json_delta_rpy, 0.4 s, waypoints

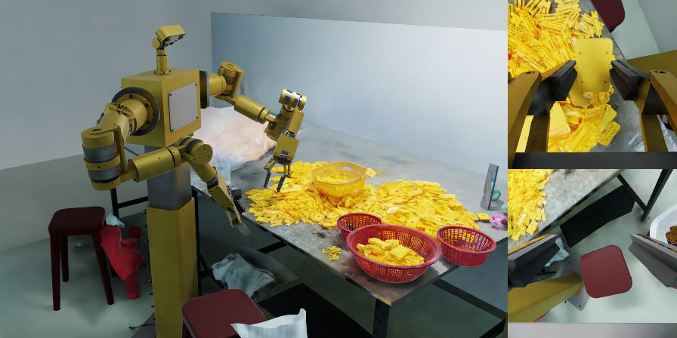R 410 -302 141, 31 47 -83, 46 -83 -31, 90. L 364 121 103, -22 -38 -90, -90 -29 34, 46. Camera 940 -1675 873, -32 88 -34, 94 34 0

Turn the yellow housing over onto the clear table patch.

{"right": {"position": {"x": -2.2, "y": 20.5, "z": 0.0}, "rotation": {"roll": 3.1, "pitch": -3.5, "yaw": 3.2}}, "left": {"position": {"x": 2.7, "y": -7.5, "z": 6.0}, "rotation": {"roll": -3.8, "pitch": 4.3, "yaw": 3.5}, "grip": 0.43}}
